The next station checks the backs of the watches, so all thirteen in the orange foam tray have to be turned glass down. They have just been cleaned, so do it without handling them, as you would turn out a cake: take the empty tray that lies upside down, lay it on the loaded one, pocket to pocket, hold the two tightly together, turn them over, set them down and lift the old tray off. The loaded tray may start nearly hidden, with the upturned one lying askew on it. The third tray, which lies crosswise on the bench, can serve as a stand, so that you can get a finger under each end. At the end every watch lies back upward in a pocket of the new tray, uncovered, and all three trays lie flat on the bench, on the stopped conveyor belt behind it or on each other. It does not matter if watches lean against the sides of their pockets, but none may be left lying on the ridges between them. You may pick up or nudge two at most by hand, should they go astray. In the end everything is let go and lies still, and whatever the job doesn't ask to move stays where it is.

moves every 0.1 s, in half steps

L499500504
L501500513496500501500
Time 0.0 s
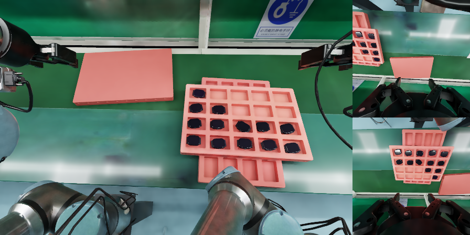C565 R579585318503588548400501506088 L419587326501588547400499503088

L501502529492502500500
L503504550486504499500
L499508572480504499500
L494518595474506496500
L486528618468506495500
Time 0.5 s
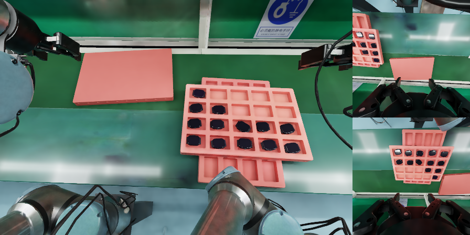C565 R579585318503588548400501506088 L419588334502592540400500504088

L475544640463508489500
L460564661462508487500
L442586677461508481500
L420610691460506476500
L396636695462504470500
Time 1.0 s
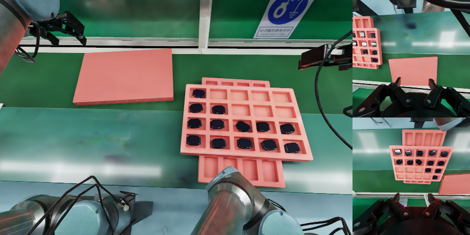C565 R579585318503588548400501506088 L412598358510597521401508508088

L411614650471502477500
L394634645473502473500
L374654641476500470500
L349684643478500464500
L375652610483498469500
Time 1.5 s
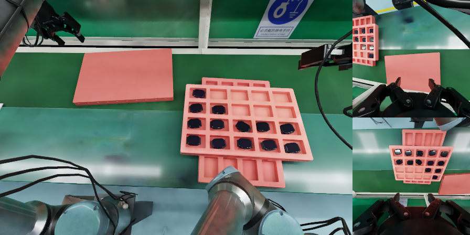C565 R579585318503588548400501506088 L395620381525597506403524506088

L359670602485498468500
L350684588488496464500
L378648566490496473500
L365666557493494470500
L359676547493492468500
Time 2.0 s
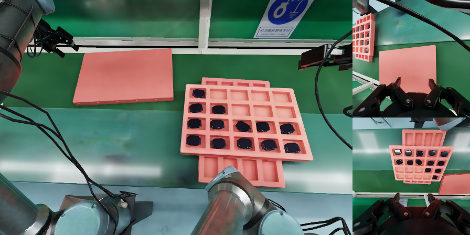C565 R579585318503588548400501506088 L375644394540592500408540502088

L353688537496492466500
L354690527498490467500
L369674516499490471500
L391646507500492475500
L419610502500494482500
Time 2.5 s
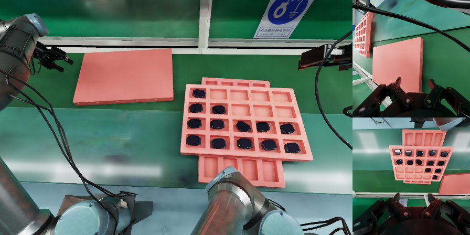C565 R579585318503588548400501506088 L355670398554584501416554497088

L449572498501496488500
L469542499501498494500
L486522499
L492510500
L496504501
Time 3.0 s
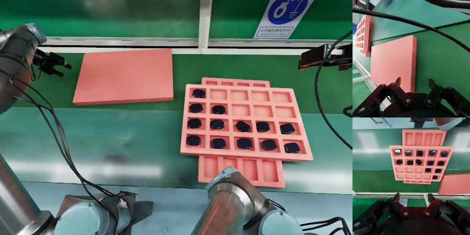C565 R579585318503588548400501506088 L350677397557582502418557497088

hold
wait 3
R501500506
R499502522499498504500
R499504547498496510500
R495510581496492516500
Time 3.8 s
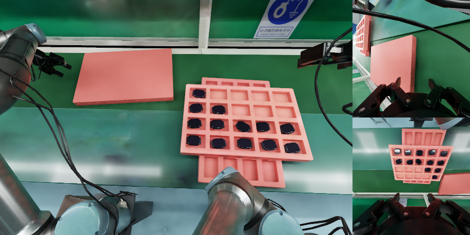C565 R579585320502588548400499505088 L350677398557582502418557497088

R489518617494490523500
R478532653493486529500
R464550687490484535500
R443576715486484540500
R417604737482482543500
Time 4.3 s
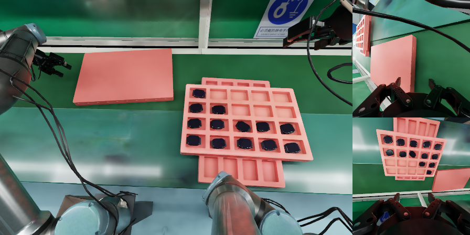C565 R577589340487589544401486499088 L350677398557582502418557497088

R427590686484486533500
R403614695482486533500
R373642700478484534500
R393620658481488526500
R360652668477486527500
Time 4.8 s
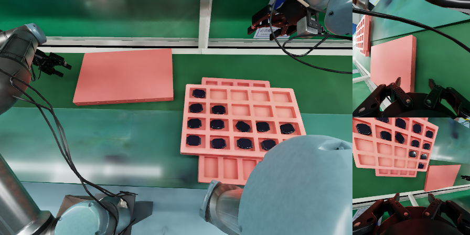C565 R561608373466588533406466493088 L350677398557582502418557497088

R329682667473486528500
R358652631478488522500
R328682630474488523500
R370638589482490516500
R340668587477490517500
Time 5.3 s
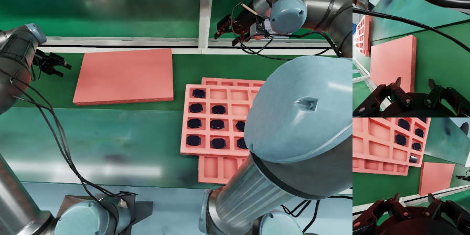C565 R539632393453586520412454493088 L350677398557582502418557497088

R315694580473488518500
R346660560478492515500
R329678552476490515500
R327682537476490513500
R327684527476490513500
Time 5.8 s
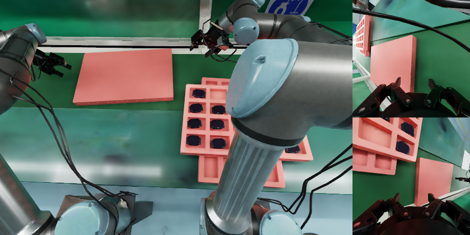C565 R514658403446584506416446494088 L350677398557582502418557497088

R344668517477492509500
R377632508482494508500
R419588502488496505500
R451552501493498503500
R473528500
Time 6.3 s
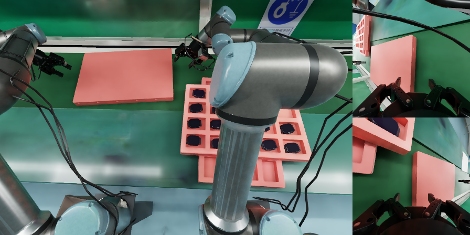C565 R497676404443582498418443496088 L350677398557582502418557497088

R487514501
R494508501
R496504499
hold
hold
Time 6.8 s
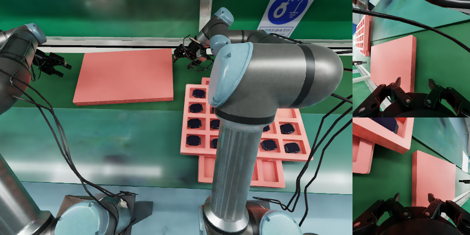C565 R496677404443582497418443497088 L350677398557582502418557497088

hold
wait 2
R500504500500500500460 L502506500500500500460
R498510500500500500460 L504510501500500500460
R494520501500500500460 L510520502500500500460
R488530499 L514528503
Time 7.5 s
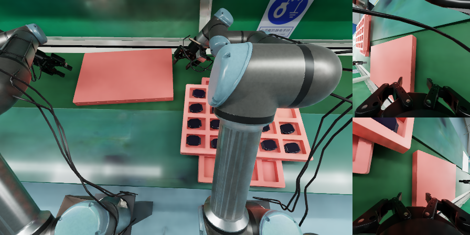C565 R496678404443582497418443497075 L350678398557582502418557497078

R486538499500500500460 L518536504500500500460
R484542498500500500460 L519542505500500500460
R486534499500500500460 L516538504498500500460
R486534499500502500460 L516540504498500500460
R486534499500502500461 L516540504498500500460
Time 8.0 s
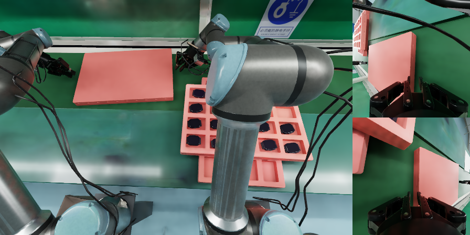C565 R494684404443582498418443497018 L353683398557582502418557497023

R486536499500502500475 L516542504500500500470
R486536499500500500489 L518542502500500500485
R488528499500500500492 L514532501500500500492
R486522499 L516526502500500498495
R484516498 L516522502
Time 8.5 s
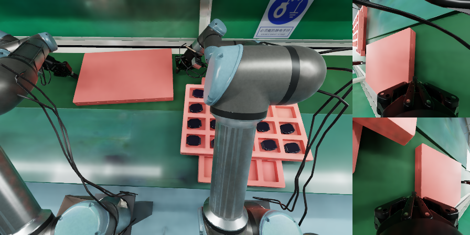C565 R492688404443582498418443497000 L355687399557582503418557497000

R482510498 L520516501
R478506497 L522514501
R484504498 L518510500
R484502498 L516506502
R484500498 L516500502
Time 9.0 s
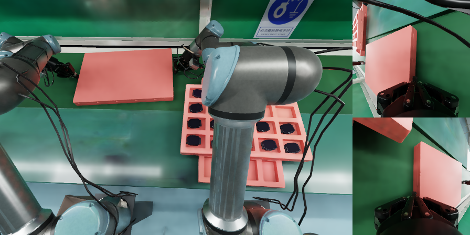C565 R489689403443582498418443497000 L357689399557582502418557497000

R488496499 L512496503
R490494500 L510494502
R492482500 L508482502
R492470500 L508472502
R492460500 L508466502
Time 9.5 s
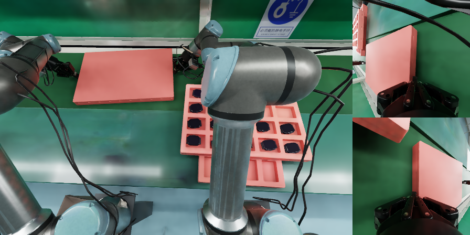C565 R488689403443582498418443498000 L358688399557582503418557497000

R494460501 L508468502
R492466500 L508472502
R492474500 L508480502
R492482500 L508488502
R492486500 L507492504
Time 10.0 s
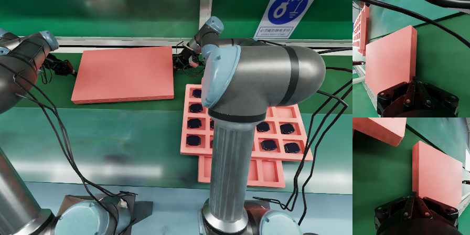C565 R488685403443582498418443498000 L358684399557582503418557497000

R492490500 L507496504
R492490500 L507496504
R492492500 L507498504
R492492500 L508498502
R492492500 L508498502
R492492500 L508498502
R492492498 L508498502
R494492499 L508498502
R492492498 L508500502
R494492499 L508500502
R492492498 L508500502
R494490499 L508496502
R494488499 L510494502
R497480497 L512486501
R499472496 L515478499
R501464494 L517468496
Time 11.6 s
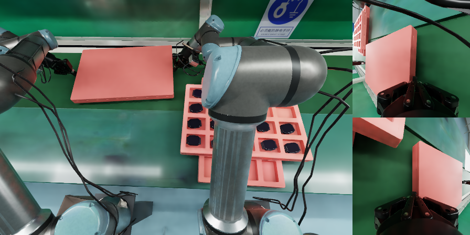C565 R489683403443582498418443498000 L358682399557582503418557497000

R504456493 L520462494
R506452491 L522458495
R506450491 L522454493
R508448492 L524454493
R508448492 L524452493
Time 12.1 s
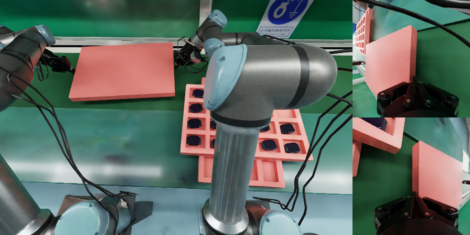C565 R490677402443582498418443498000 L360676398557582503418557497000

R509448490 L524452493
R507448489 L524452495
R507448489 L524452495
R506448491 L524452495
R508446492 L524452493
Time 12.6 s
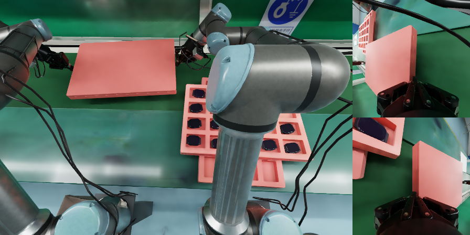C565 R492671401443582498418443498000 L362669396556582503418557497000

R508448492 L524454493
R511452490 L527458492
R513456489 L530462493
R520466484 L538472488
R527474480 L542482485
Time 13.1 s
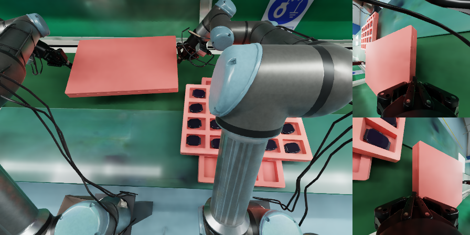C565 R495665400443582498418443498000 L364663395557582503418557497000

R530482478 L545488484
R533488475 L549492485
R535490475 L549496483
R535492473 L551498483499502498500
R535494473 L552498481
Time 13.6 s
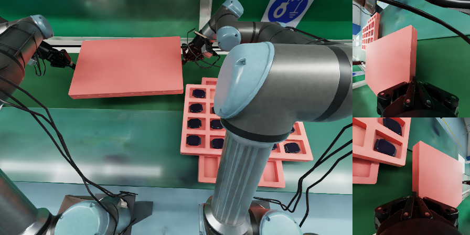C565 R501664396443582498418443498000 L370662392557582502418557497000

R536494471 L552498481
R537494472 L552498481
R537494472 L552498481
R537494474500502502500 L552498481
R535494473 L552498481500502500500
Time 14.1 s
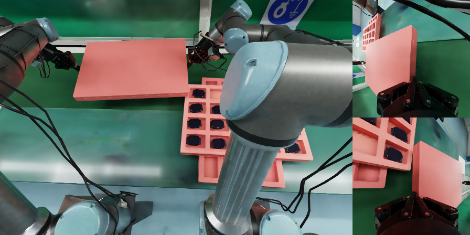C565 R507664392443582498418443498000 L377662389557582502418557497000

R535494473 L552500481
R535494473 L552500481
R535494473 L552500481
R537496472 L552500479
R537496472 L552500479
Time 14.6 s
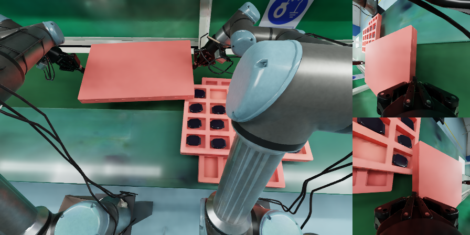C565 R513664389443582498418443499000 L383662386556583502417556497000

R537496472 L552498479
R535496473 L552498481500502498500
R535494473 L552498481
R535494473 L552498481
R537494474502502500500 L552498481
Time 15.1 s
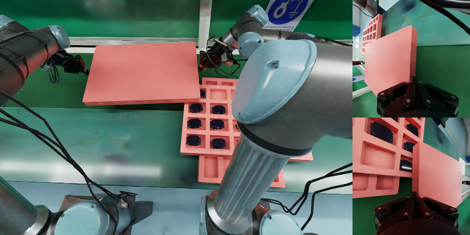C565 R520664385443582498418443499000 L389662382556583501417556498000

R537496472 L554498482
R537496472 L554498480
R537496474 L554498480500502498500
R537496474 L552500479
R535496473 L552500481
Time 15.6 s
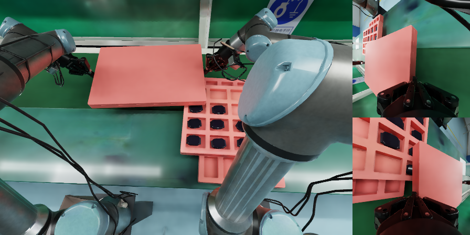C565 R526664381443582499418443499000 L396662379556583501417556498000

R535496473 L552500481
R535496473 L552498481
R536496471 L552498479499502498500
R537496472 L552498479
R537496472 L554498480
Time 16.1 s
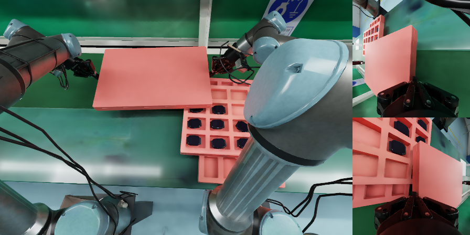C565 R533664377443582500418443499000 L402663376556583501417556499000

R537496472500502502500 L554498480
R537496474 L554498480500502498500
R535496473 L552498479
R535496473 L552498479
R535496473 L552498479
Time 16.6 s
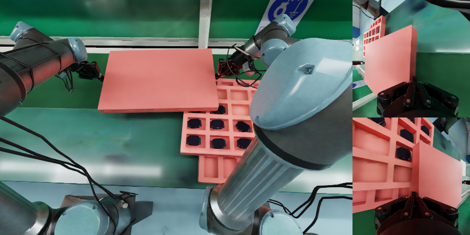C565 R539664373443582500418443500000 L408663373556583500417556499000

R536496471 L552498479
R537496472 L554498480501502496500
R537496472 L554498480
R537496472 L554498480
R537496472 L554498480
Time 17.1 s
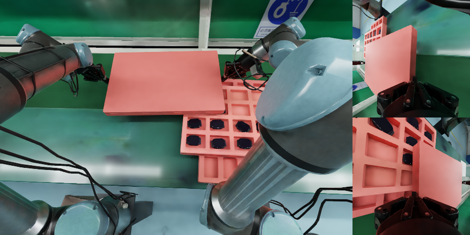C565 R545664369443582500418443500000 L415663370556583500417556500000

R535498473 L552498481
R535498473 L552498481500502498500
R535498473500502500500 L552498481
R536496471 L552498479
R536496471 L552498479
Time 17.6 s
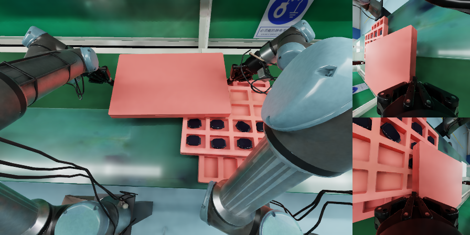C565 R552664366443582500418443501000 L421663367556583500417556500000

R536496471 L552498479499502498500
R537498472 L552498479
R537498472 L552498479
R537498474 L552498479
R535498473 L552498479
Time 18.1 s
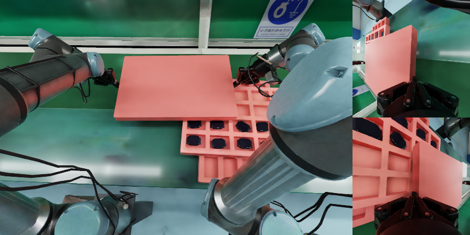C565 R558664362443582501418443501000 L427663364556583499417556500000

R535496473 L552498479500502498500
R536496471 L552498479
R536496471500502502500 L552498479
R536498471 L552496479
R537498472 L553496477
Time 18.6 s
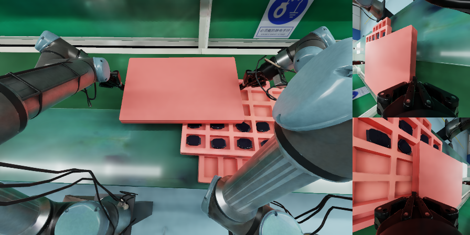C565 R564664358443582501418443502000 L433663361556583499417556501000

R537498472 L553496477500504498500
R536498471 L552498479
R536498471 L552498479
R536498471 L552498479
R535498473 L552498479
